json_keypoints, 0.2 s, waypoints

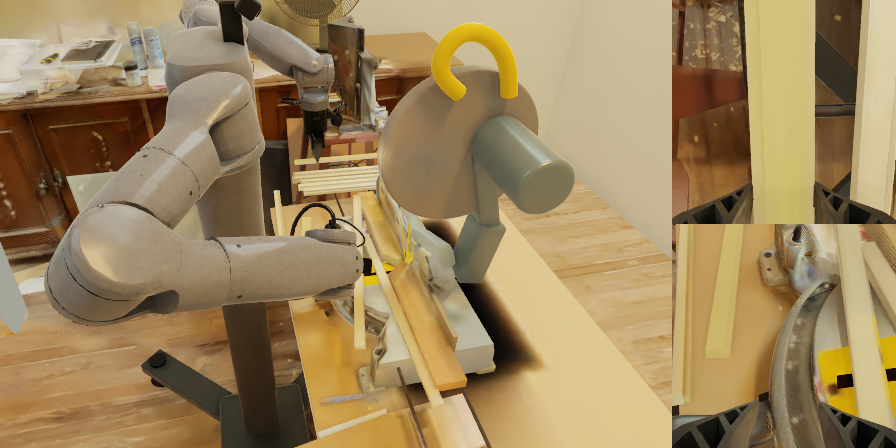R 174 -164 144, 18 72 -67, 97 -25 0, 24. L 230 365 93, -1 -1 -100, -3 -100 1, 23. Camera 24 -890 793, 17 79 -59, 98 -21 0
{"right": {"points": [151.4, -249.7, 225.3, 152.2, -158.2, 144.5, 195.0, -169.4, 144.4]}, "left": {"points": [231.3, 365.8, 213.3, 229.2, 343.4, 93.5, 230.6, 386.6, 93.2]}}

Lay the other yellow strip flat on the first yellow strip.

{"right": {"points": [151.4, -249.5, 225.4, 152.3, -158.1, 144.6, 194.8, -169.2, 144.4]}, "left": {"points": [233.2, 368.2, 221.8, 232.4, 357.5, 101.8, 233.0, 377.5, 101.7]}}
